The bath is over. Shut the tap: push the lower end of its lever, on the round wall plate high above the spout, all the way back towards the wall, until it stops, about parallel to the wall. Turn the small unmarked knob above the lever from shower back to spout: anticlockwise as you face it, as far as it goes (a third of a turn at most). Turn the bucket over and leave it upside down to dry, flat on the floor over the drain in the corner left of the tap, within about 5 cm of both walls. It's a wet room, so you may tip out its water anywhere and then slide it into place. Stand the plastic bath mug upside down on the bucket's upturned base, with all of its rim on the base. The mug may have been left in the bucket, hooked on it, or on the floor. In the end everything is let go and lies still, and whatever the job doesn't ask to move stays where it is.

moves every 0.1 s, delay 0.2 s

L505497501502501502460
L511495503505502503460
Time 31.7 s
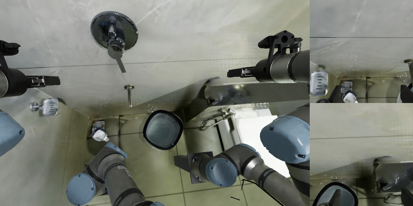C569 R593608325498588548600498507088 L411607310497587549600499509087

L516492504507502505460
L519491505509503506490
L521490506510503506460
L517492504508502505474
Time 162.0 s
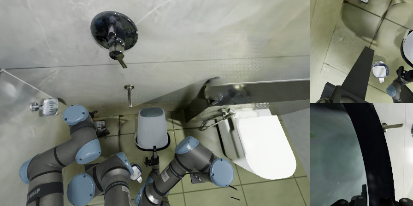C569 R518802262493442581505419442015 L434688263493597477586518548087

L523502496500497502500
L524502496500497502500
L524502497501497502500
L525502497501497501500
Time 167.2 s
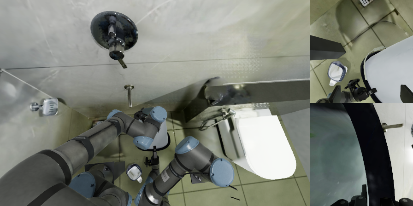C569 R518802262493442581505419442015 L494716281474596488544523587087

L512515515502494504500
L512516515502494504500
L512516516502494504500
L512515515503494503500
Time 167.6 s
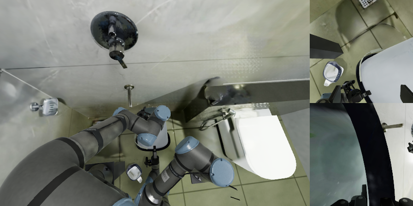C569 R518802262493442581505419442015 L497720285471595489539522589087

L512515515503494503500
L512515515503494503500
L512515515503494503500
L512516515503494504500
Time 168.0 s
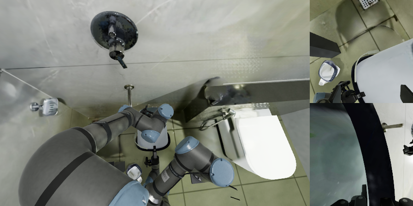C569 R518802262493442581505419442015 L500723288469595489534521592087

L512516515503494504500
L513516515503495504500
L513516515502495504500
L512515514502495503500
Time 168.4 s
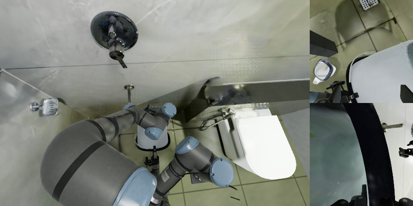C569 R518802262493442581505419442015 L503727292467594490529520594087

L512515514502495503500
L511515514502494503500
L511515514503494504500
L512516514503494504500
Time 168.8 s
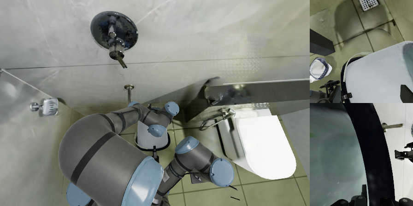C569 R518802262493442581505419442015 L506731295465593490524519595087

L512516514503494504500
L512516515502494504500
L512516515502494504500
L511515514502494504500
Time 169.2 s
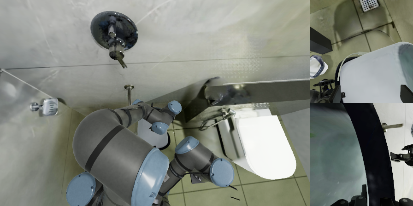C569 R518802262493442581505419442015 L509734299462592491518517597087

L511515514502494504500
L512515514503494503500
L512516514503495503500
L512516514503495503500
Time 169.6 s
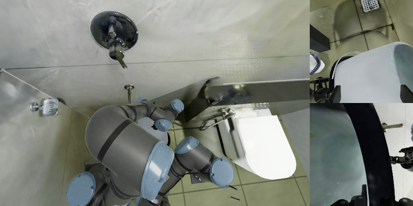C569 R518802262493442581505419442015 L512738302460591491513516598087

L512516514502494504500
L512516514502494504500
L512516514502494504500
L511515514502494504500
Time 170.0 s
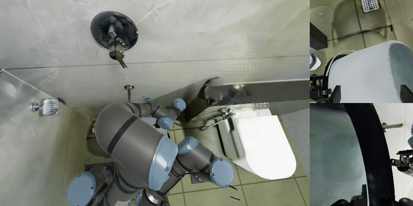C569 R518802262493442581505419442015 L514742306458590491508514599087

L511515513502495503500
L510514512502495503500
L509512511502496503500
L508511510502496503500
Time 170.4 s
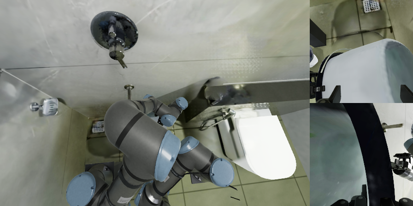C569 R518802262493442581505419442015 L517745309456589490503512599087

L507510509502496503500
L507509508502497502500
L506509507501497502500
L506508506501498502500
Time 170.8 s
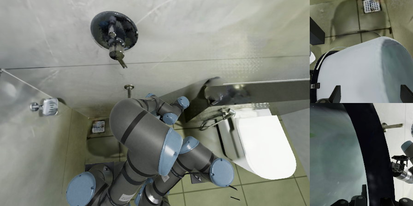C569 R518802262493442581505419442015 L519748312454588490499510599087

L505507505501498502500
L505507505
L504506504501498501500
L504506504
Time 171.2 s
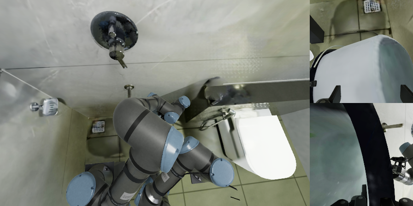C569 R518802262493442581505419442015 L520749313453588490497509600087

L503505503501498501500
L503505503
L503504503
L503504503
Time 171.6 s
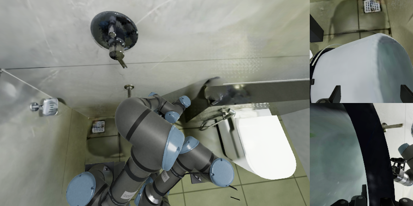C569 R518802262493442581505419442015 L521750314453588490496509600087

L502503502500499501500
L502503502
L502503502
L502503502500499501500
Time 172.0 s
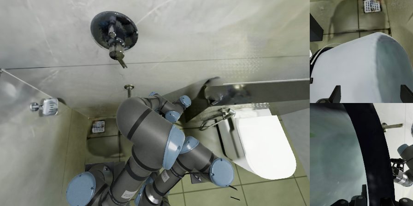C569 R518802262493442581505419442015 L522751315453587490495508600087

L502504502
L502504502500499501500
L502504502
L502503502501499501500
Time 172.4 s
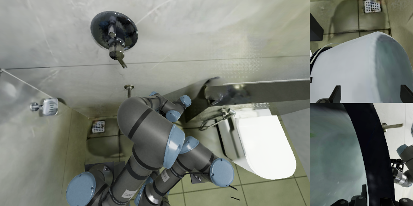C569 R518802262493442581505419442015 L522752315452587490494508599087

L502503502
L502502501
L501502500
hold
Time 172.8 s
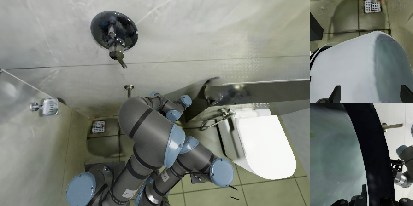C569 R518802262493442581505419442015 L523752316452587490493507599087

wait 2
L497506499
L494511499
L492516498
L489519498
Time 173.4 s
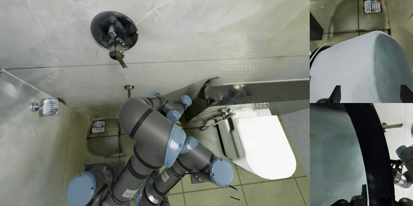C569 R518802262493442581505419442015 L523753316452587490493507599087

L488521498
L488521498
L489518498
L489517498
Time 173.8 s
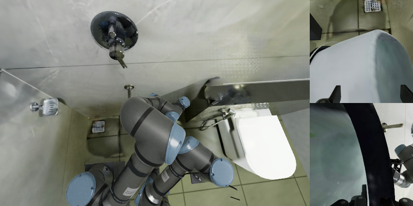C569 R518802262493442581505419442015 L521757316451587490493507600087

L490516498
L490516498
L491515498
L491514498
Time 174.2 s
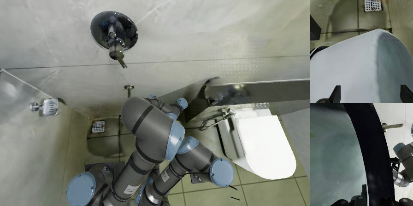C569 R518802262493442581505419442015 L518762315451587490493507600087

L493511499
L493510499
L494509499
L494509499
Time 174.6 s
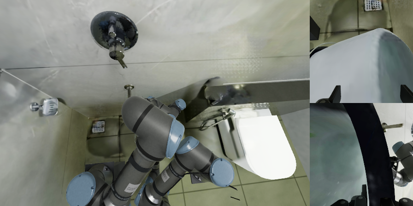C569 R518802262493442581505419442015 L516765315451587490493507600087

L495508499
L495508499
L495507499
L496506500
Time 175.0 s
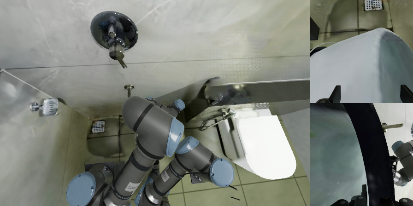C569 R518802262493442581505419442015 L515767314451587490493507600087

L496506500
L496505500
L496505500
L496504499
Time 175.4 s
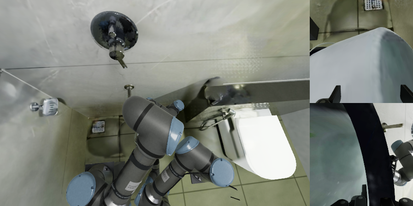C569 R518802262493442581505419442015 L515768314451587490493507600087

L497504499
L497504499
L497504500
L497504500
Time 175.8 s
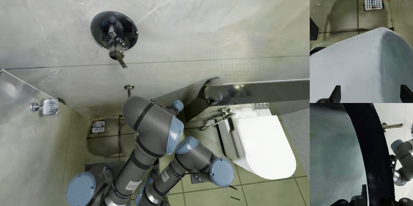C569 R518802262493442581505419442015 L514769314451587490493507600087

L497504500
L497504500
L497504500
L497504499
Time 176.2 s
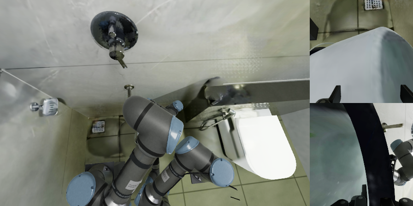C569 R518802262493442581505419442015 L514770314451587490493507600087

L497504499
L497503499
L498502500
hold
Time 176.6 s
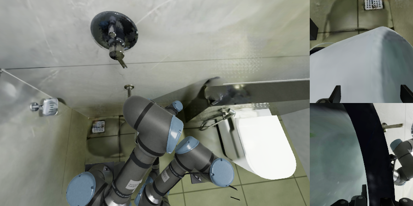C569 R518802262493442581505419442015 L513771314451587490493507600087

hold
L499500500500499500476
L499500500500499500476
L499500500500499500476
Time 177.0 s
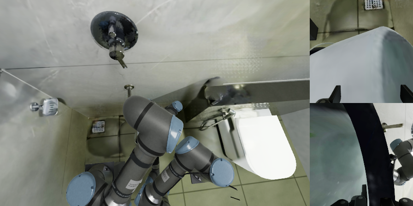C569 R518802262493442581505419442015 L513771314451587490493507599087

hold
L500500500499500500485
L499499498
L499497499
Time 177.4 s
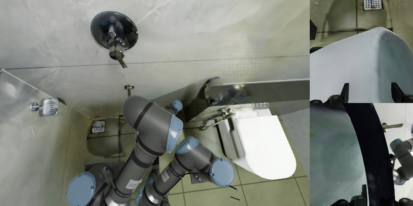C569 R518802262493442581505418442015 L513771315451587491492506600063

L500497499
L500498499
L501498499
hold
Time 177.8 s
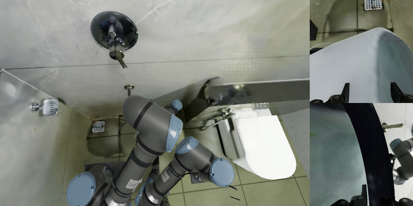C569 R518802262493442581505418442015 L512770315451587490492507599063

hold
hold
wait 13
R500500501501500500540
R500500501501500500540
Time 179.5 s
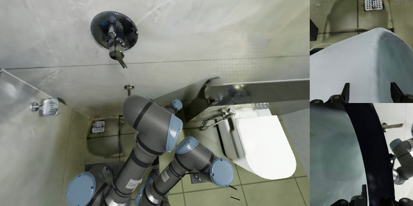C569 R518802262493442581505418442015 L512770315451587490492508599063

R500500501501500500540
R500500501501500500540
R500500501500500500533
R500500500500500500517
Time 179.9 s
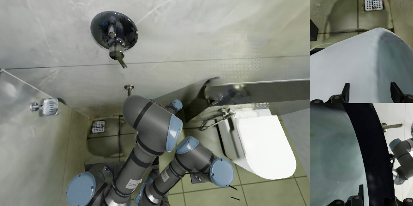C569 R517802262493442581505419442039 L512770315451587490492508599063

hold
hold
hold
hold
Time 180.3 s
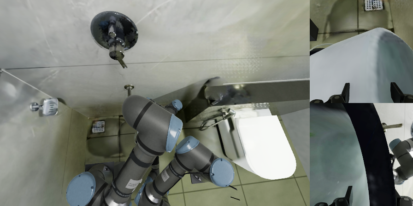C569 R517802263493442581505419442056 L512770315451587490492508599063

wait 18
R501503496497500499500
R502507491494500499500
R502510486492500499500
R502512482490500499500
R502513481489500499500
R502512481490500499500
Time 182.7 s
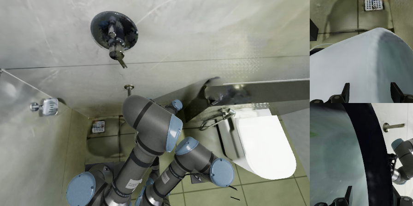C569 R518804260493446584505416446056 L512770315451587490492508599063

R502512481490500496500
R502512480491500493500
R502513480492500491500
R502513479492501489500
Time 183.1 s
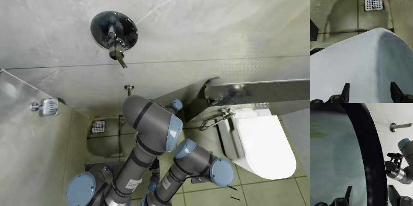C569 R518807256492453588503412453056 L512770315451587490492508599063

R501510484494500491500
R501510484495501487500
R501510483496501484500
R502509484497500483500
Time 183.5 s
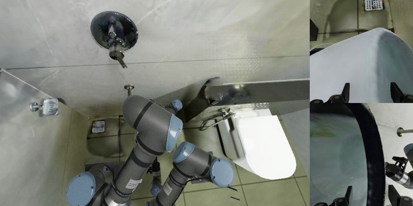C569 R518810251489459591496409459056 L512770315451587490492508599063

R502509482497500480500
R502510481497500478500
R502509483497500480500
R502510482497501478500
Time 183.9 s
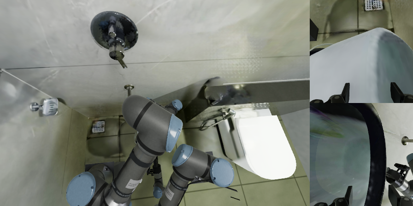C569 R519812247483464592482410461056 L512770315451587490492508599063

R502510481497501478500
R502509483497501479500
R502510482497500478500
R502510481497500477500
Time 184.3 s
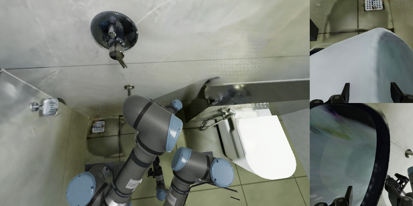C569 R519815243478470593465413464056 L512770315451587490492508599063

R501509483497500480500
R501510484496500477500
R501510485496501475500
R501510490494501472500
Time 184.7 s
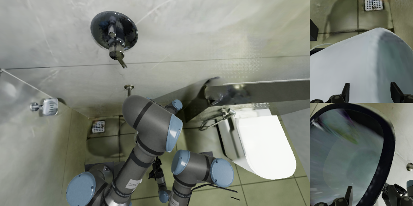C569 R519817239474477594450420467056 L512770315451587490492508599063

R501509494492502471500
R501508499491502470500
R500507503490503470500
R500507505489503469500
